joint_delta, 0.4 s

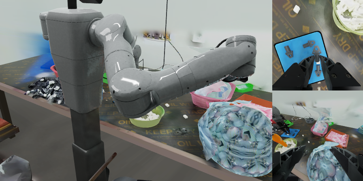R joints -146 -46 171 -101 34 27 78, 255 -510 315, 73 39 -56, 48 -88 0, 79. L joints -2 -65 32 -96 -68 49 -19, 359 24 58, -4 -15 -99, -99 -9 5, 15. Camera -570 -789 626, 69 60 -40, 65 -76 0

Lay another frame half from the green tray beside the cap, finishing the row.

L540460529551529461497485
